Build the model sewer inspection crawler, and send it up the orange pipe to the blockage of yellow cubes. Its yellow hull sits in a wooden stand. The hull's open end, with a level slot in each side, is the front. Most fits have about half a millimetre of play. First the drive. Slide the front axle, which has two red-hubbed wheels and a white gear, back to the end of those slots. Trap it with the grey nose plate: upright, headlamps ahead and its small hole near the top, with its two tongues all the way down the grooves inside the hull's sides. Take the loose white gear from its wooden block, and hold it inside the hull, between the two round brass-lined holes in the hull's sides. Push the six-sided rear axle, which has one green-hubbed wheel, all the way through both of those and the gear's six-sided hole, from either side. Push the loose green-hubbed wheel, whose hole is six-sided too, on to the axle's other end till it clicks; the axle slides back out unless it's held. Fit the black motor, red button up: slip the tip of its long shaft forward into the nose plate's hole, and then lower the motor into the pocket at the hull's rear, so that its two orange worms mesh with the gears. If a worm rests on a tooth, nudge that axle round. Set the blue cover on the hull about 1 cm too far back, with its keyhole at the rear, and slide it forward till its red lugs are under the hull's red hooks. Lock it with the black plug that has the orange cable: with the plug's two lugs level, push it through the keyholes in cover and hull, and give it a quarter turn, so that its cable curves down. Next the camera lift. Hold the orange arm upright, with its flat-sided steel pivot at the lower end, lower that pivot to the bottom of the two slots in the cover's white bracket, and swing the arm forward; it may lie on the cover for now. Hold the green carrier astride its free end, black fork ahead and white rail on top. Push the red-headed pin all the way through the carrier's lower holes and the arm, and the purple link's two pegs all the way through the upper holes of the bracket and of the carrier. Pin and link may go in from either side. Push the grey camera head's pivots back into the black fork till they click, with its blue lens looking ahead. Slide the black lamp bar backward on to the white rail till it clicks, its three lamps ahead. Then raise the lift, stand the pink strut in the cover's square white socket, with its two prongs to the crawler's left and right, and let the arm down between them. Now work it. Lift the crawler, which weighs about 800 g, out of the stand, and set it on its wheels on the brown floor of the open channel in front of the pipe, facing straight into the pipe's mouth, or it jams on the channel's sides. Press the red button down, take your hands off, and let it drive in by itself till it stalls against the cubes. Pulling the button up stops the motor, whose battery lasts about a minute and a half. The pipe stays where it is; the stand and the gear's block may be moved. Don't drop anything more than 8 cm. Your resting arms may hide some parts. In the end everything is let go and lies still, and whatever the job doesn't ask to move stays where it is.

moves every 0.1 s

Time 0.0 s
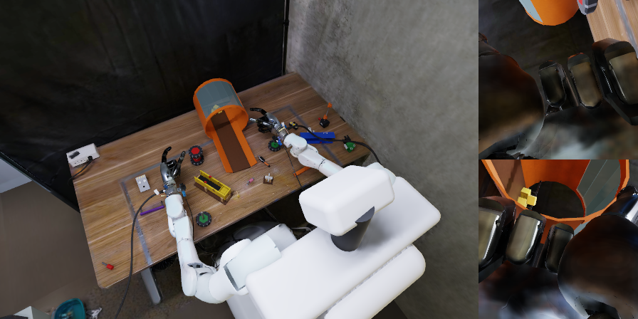C556 R517771493407467518496461408094e620748383 L432767437554481582431546556094e468747295

L503501503494502507500
L505502505489505514500
L507498508485507519500
L509498510483508521500
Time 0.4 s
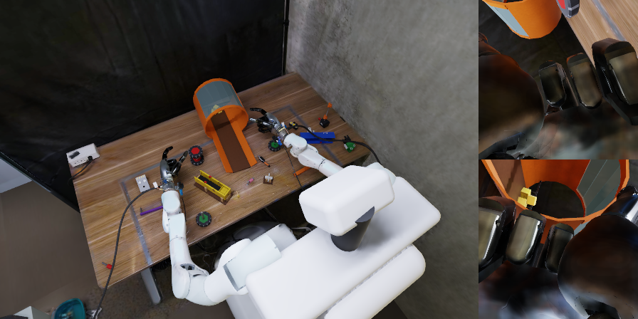C556 R517771493407467518496461408094e620748383 L434769439560507579426541553094e462743292

L511497511482509523500
L511497511482509523500
L511496512482509523500
L512496512482509523500
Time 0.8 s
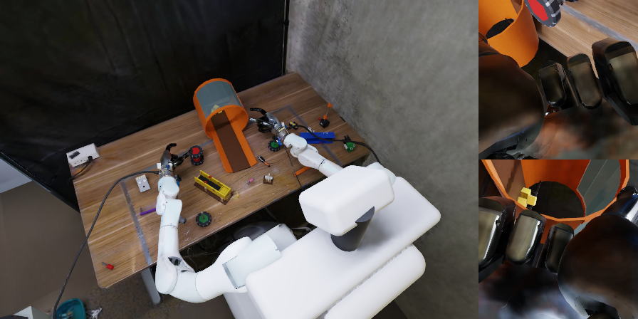C556 R517771493407467518496461408094e620748383 L437771443560548564420530552094e451733295

L513496513482509523500
L513496513482509523500
L513496513482509523500
L513496513481509523500
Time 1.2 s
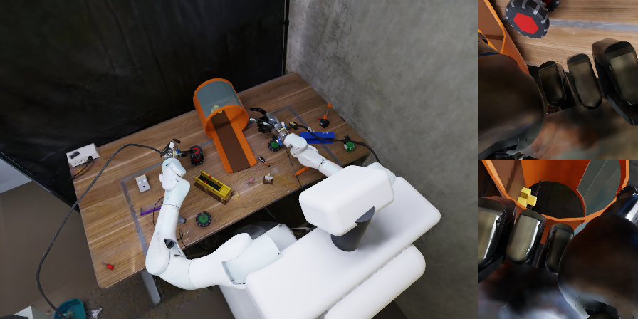C556 R517771493407467518496461408094e620748383 L440772446544580540418518555094e445724307

L514496514481509523500
L515496515482510523500
L513498514482510523500
L511500512481509523500
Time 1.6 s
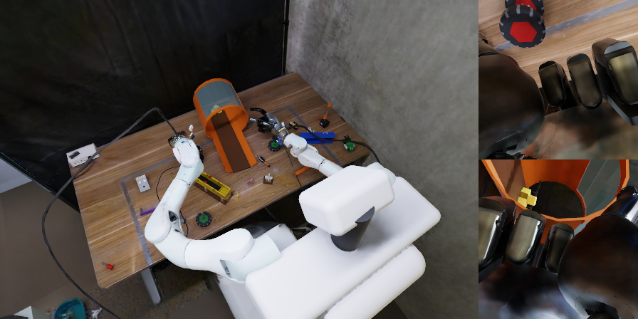C556 R517771493407467518496461408094e620748383 L445772451518598512422507562094e444713325

L510500511482508521500
L508499510484507520500
L503499508487505517500
L503500507489505514500
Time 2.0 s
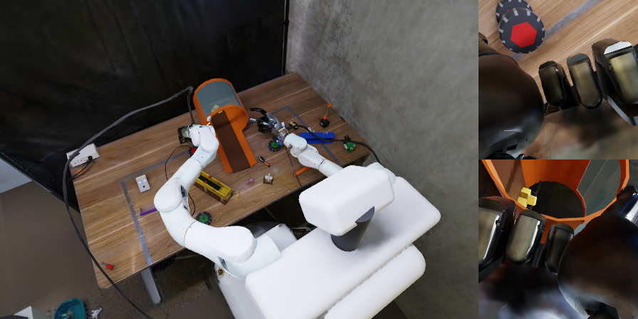C556 R517771493407467518496461408094e620748383 L449773454496600492426502567094e450703341

L500500504494503508500
L499499502498501503500
L497500500
hold
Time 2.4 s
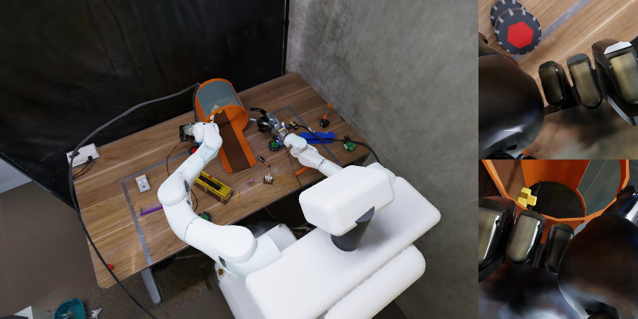C556 R517771493407467518496461408094e620748383 L449773455489599487427501569094e452701345

hold
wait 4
L499514499500494500500
L498525498500489500500
L500527496500490500500
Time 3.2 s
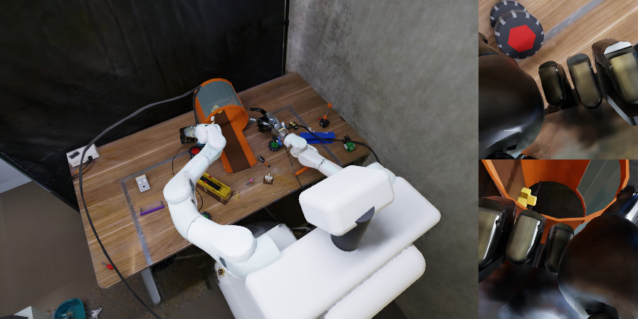C556 R517771493407467518496461408094e620748383 L449778455490599487422501562094e456704348

L499523496500495500500
L498519497500497500500
L498518496
L499514497
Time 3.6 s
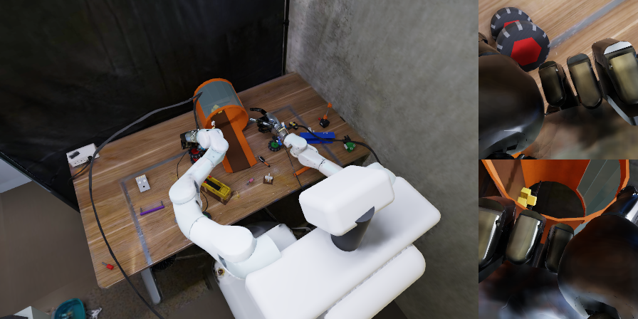C556 R517771493407467518496461408094e620748383 L448784454490599486420500560094e459708348

L499511498
L500509499
L500508499
L500509499
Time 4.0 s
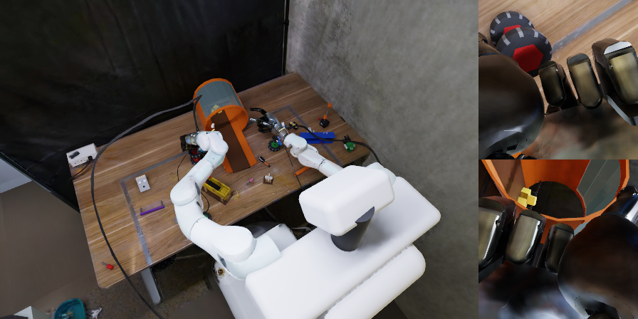C556 R517771493407467518496461408094e620748383 L447788453490599486419500559094e460710348

L500509499
L501508498
L500504499500499500460
L500502500500499500460
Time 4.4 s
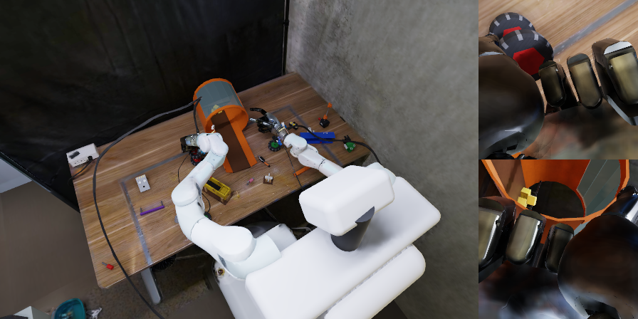C556 R517771493407467518496461408094e620748383 L447790453490598486419500559070e461711348

L500501500500499499460
L500501499500500499460
L500501499500500500460
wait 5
R494482494501498498500 L500484498501498497490
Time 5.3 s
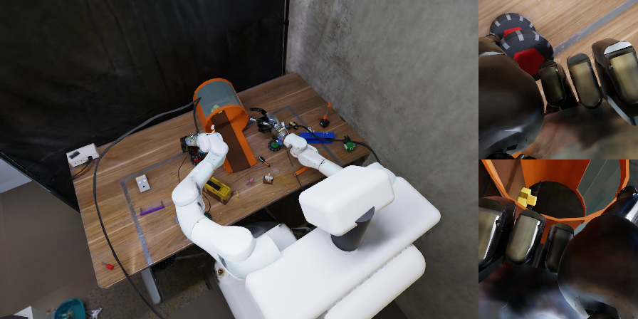C556 R516770493407468517496461408094e621748383 L448790452491599486419501558069e460711347

R487464488501496497500 L499467496502496494490
R478447479503493496500 L494470495506492487490
R472444473504491494500 L492482493510488481490
R466446466505488492500 L492499486510485477490
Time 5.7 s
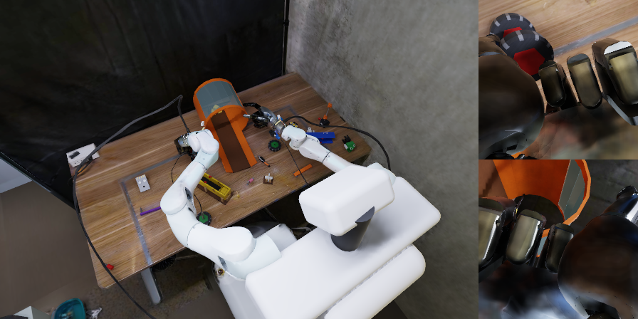C556 R508755486404474509501463407094e627745384 L446783450508599492414511550069e453709342

R463449464506487491500 L493504485510485476490
R457456461506486490500 L493504486510485476490
R453462458506485490500 L490504486510485476490
R449474454506484489500 L491504486510485476490
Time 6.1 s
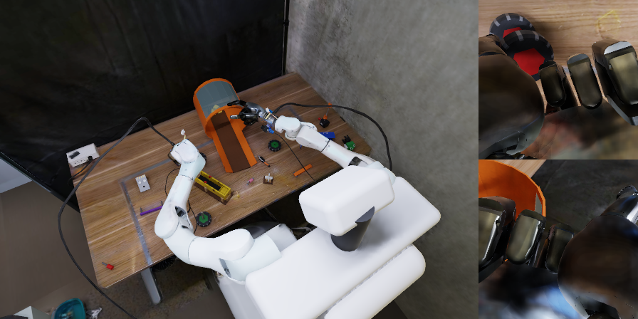C556 R493740471401488490514467407094e628739393 L444786443541591509414536536069e450719329

R448483453507484489500 L490504485510484476490
R447498453507484489500 L489505485510484476490
R448509454506484489500 L488505484510484477490
R450524456505484489500 L488506483510484477490
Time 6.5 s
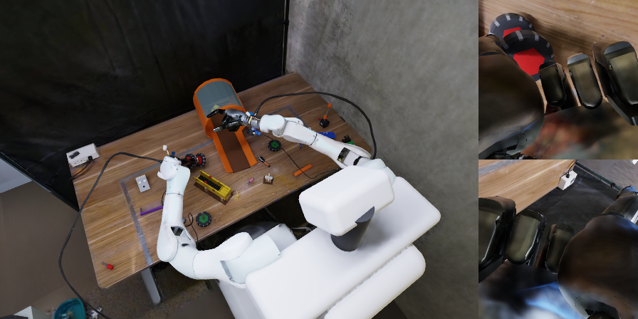C556 R473740452405505468529471409094e618734402 L442788438564570531424560524069e451728316

R453531459505485490500 L488506483510485476490
R457540462504487491500 L489507484510485476490
R459545463504488492500 L487507483509484477490
R465549469503490492500 L488507483509484477490
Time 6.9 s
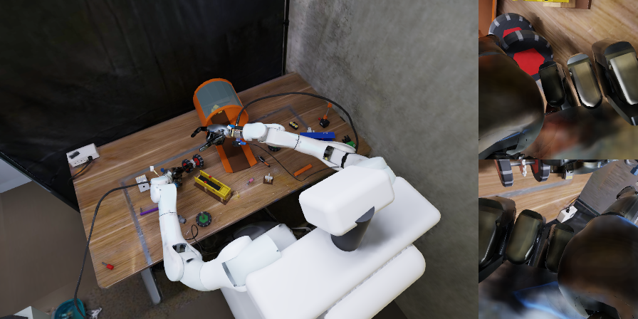C556 R456758436415521451543472414094e603733406 L439791431575537555446582520069e457738305

R470549472502491493500 L489507484509485478490
R478543480502493495500 L491507485507487481490
R484539485501495497500 L493505486506489484490
R491523493 L499502487505492488490
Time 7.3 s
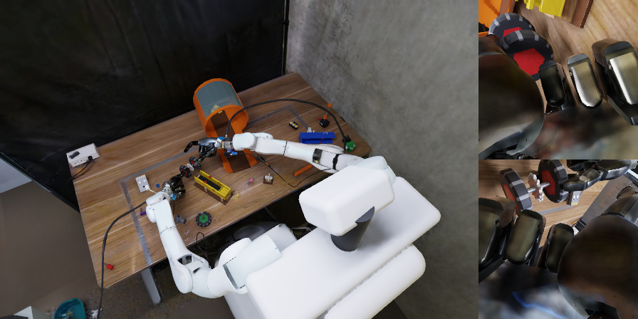C556 R448774429421527445548471417094e594733404 L437794425571513569465591520069e464744298

R497509496 L504501486504494491490
L503499492503497496490
L500498497
L498496502
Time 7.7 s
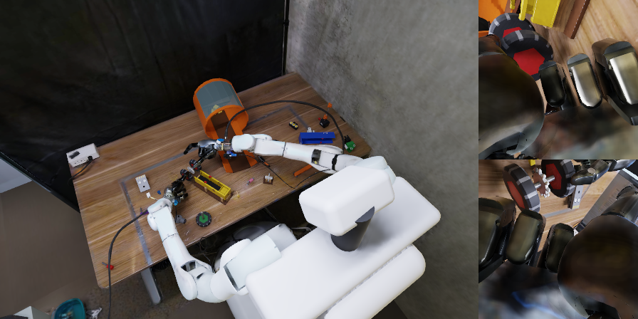C556 R448775429422527444548471417094e593733404 L439796422569507572469593521069e467746295

L498495502
L498496502
L498496502
L499497502
L499497501
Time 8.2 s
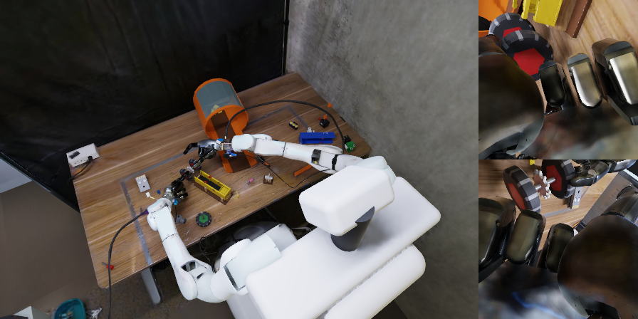C556 R447775429422527444549471417094e593733404 L438795422569507572469593521069e467746295

L499498501
hold
hold
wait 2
L502501497502500500490
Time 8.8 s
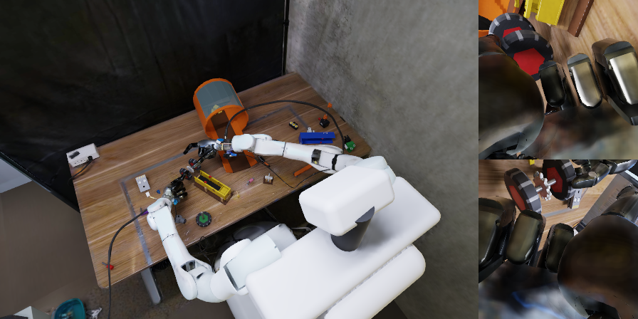C556 R447775429422527444549471417094e593733404 L438794422569506572469592522069e467746294

L503502495503500501490
L505503494
L505502496
L504500497
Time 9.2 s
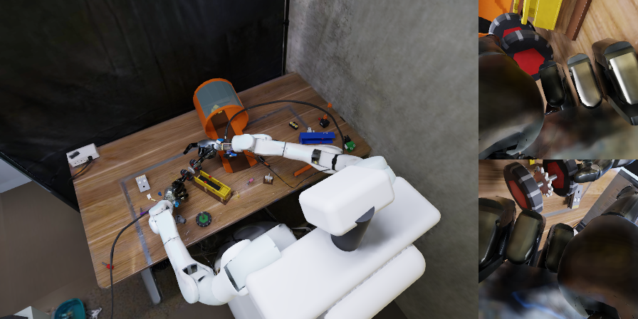C556 R447775429422527444549471417094e593733404 L439795421569505572468592524069e468747292

L504501497
L504501497
L504501497
L504501496
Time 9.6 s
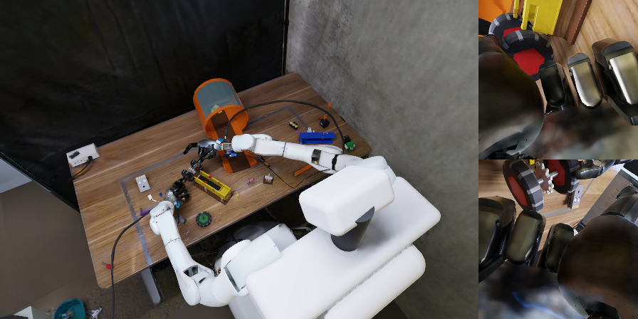C556 R447775429422527444549471417094e593733404 L441794420569505572468591524069e469748291

L506501495
L506502496
L506501496
L506501495
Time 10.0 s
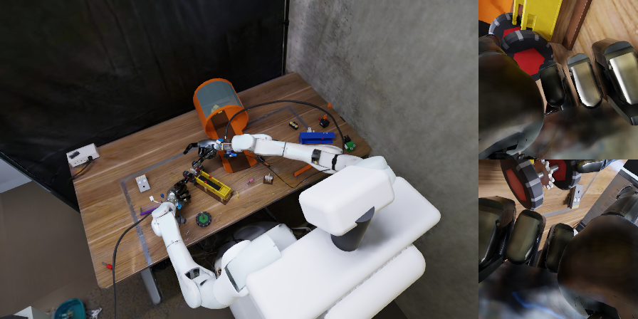C556 R447775429422527444549471417094e593733404 L443794418569505572468591524069e470748289

L506501495
L506502495
L506501496
L506501496
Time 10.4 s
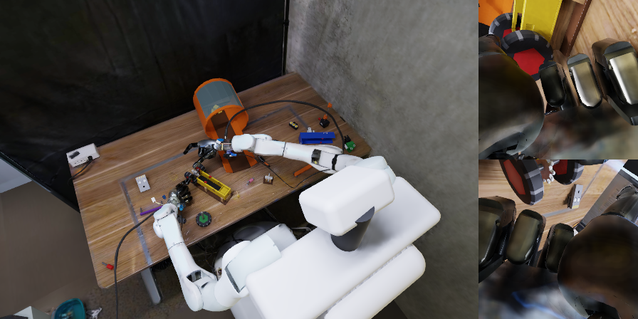C556 R447775429422527444549471417094e593733404 L445794417569505572468591524069e472749287

L505501496
L505501496
L505501496
L504501497
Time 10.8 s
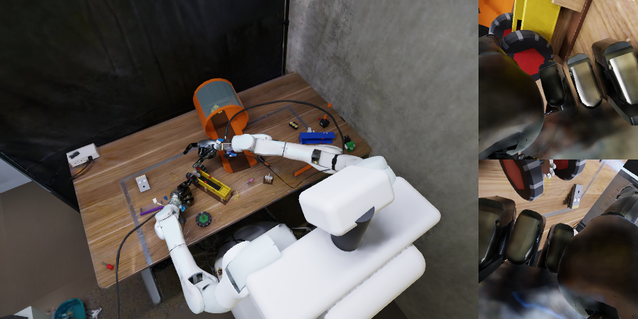C556 R447775429422527444549471417094e593733404 L446794416569505572468591524069e473749285

L504502497
L504501497
L505501496
L506501496
